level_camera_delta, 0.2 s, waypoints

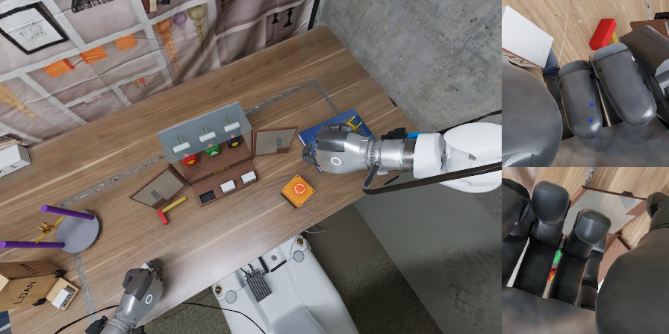R 179 523 245, 1 67 74, 100 1 -1, 42, tips -53 -133 240, -51 -188 240, -11 -127 172, 11 -127 167, 23 -134 139. L -314 732 -67, -63 59 51, 62 0 78, 41, tips -75 139 221, -76 194 222, -32 148 128, -13 151 125, 2 166 111. Camera 776, 0 94 33, 100 0 0

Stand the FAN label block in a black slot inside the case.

R500499500500502500502t500500500i500501500 L515483525500500502459l500500500
